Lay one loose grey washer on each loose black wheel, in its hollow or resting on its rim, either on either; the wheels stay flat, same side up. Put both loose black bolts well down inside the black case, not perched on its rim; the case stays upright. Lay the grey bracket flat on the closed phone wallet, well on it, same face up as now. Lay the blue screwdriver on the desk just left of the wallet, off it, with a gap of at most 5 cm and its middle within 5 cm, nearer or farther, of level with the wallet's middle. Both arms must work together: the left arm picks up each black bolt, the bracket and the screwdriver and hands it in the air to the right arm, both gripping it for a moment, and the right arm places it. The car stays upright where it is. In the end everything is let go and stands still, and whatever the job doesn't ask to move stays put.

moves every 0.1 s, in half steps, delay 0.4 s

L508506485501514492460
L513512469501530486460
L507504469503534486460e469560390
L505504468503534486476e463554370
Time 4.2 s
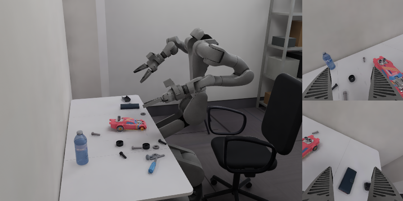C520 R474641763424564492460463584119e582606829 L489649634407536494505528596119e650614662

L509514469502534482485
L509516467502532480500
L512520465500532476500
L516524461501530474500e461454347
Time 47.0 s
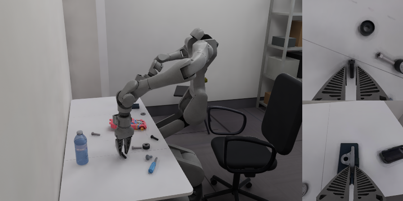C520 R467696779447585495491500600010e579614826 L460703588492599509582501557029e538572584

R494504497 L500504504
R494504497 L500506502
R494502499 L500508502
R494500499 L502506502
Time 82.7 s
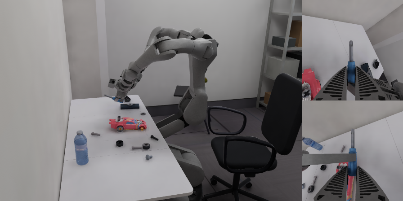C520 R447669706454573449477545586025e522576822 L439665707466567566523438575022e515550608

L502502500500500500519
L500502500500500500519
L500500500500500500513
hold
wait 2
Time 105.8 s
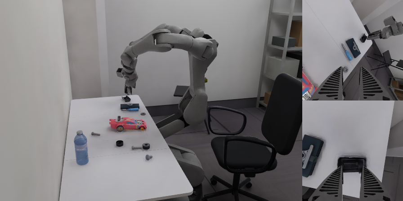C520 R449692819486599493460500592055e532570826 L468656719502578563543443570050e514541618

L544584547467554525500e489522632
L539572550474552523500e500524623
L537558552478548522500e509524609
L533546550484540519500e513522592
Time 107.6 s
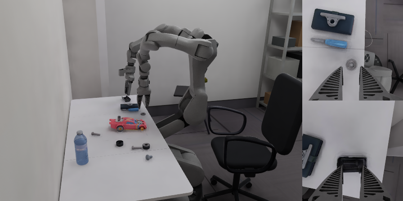C520 R449694820486599494460500592055e531570826 L485694738496599515596500527050e507550672

R496510498 L500514502
R496506496 L500508502
R497506494 L498508504e491520487
R497508494 L498510502e489524485
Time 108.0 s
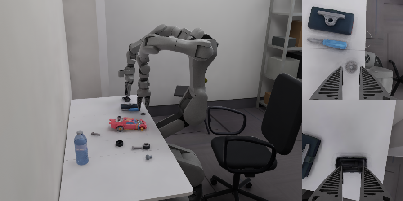C520 R449696820486599494460500592055e530571826 L485698739496599515596500527050e506555672

R496508498 L502516498
R496508498 L500512500
R496508496 L498508502
R496508498 L500508502
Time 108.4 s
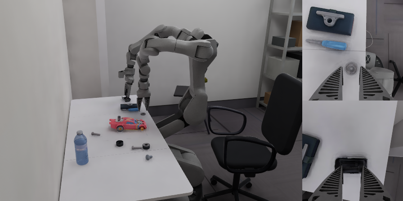C520 R449698820486599494460500592055e529572825 L485700740495599515596500527050e505557672

R496506500 L500508502e495516489
R496504498 L500508502e493518487
R496504496 L500510498
R496504498 L500506500
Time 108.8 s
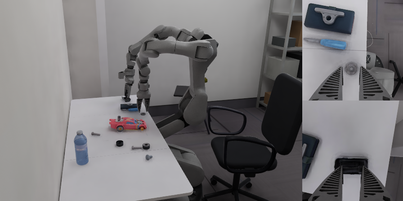C520 R449700820486599494460500592055e528572825 L485702740496599515596500527050e505560671

R496504498 L498504502
R494506497 L498506502
R494506497 L498506502e495514491
R496506498 L500506500e495516489
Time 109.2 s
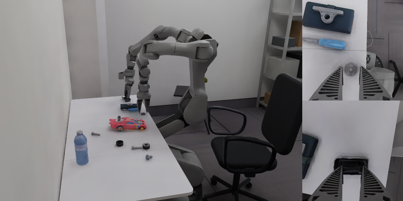C520 R449701820487599494460500592055e528573825 L485703740496599515596500527050e504562670

R496504498 L500508498
R496504498 L498508500
R496506498 L498506502
R496504498 L502504502
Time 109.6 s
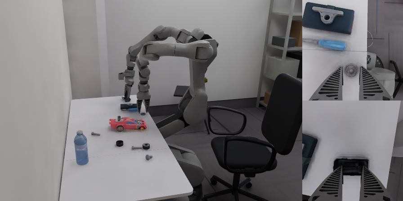C520 R449702820487599494460500592055e528573825 L485704741496599515596500527050e504564670

R496500500
R494500499 Le497508492
R494500497 Le497508492
hold
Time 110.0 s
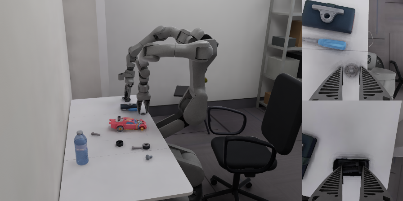C520 R449703819487599494460500592055e527573825 L485705741496599515596500527050e504565669

hold
hold
R500500498500500500514 L498500500500500502478
R500500498500500500509 L498500500500500500478
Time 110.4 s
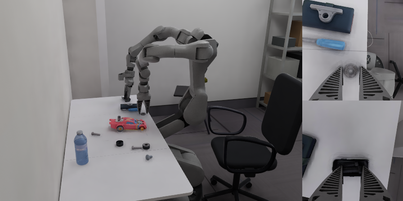C520 R448703820486599494460500591055e527573824 L485705741496599515596500527050e503566669

R500500500500500500506 L504500502502500498491
L502500500502500500494
L502500502500500500494
L502498502500500500494
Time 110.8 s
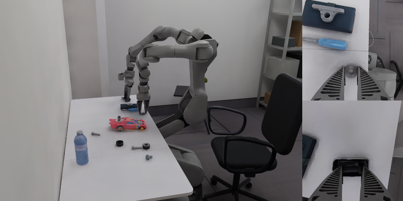C520 R448703819486599494460500591060e527573824 L484705740495599515596501527035e503567669

R502488500 L502488500500500500504
R502476500 L504476496
R503470506 L501470494
R505474507 L499474492
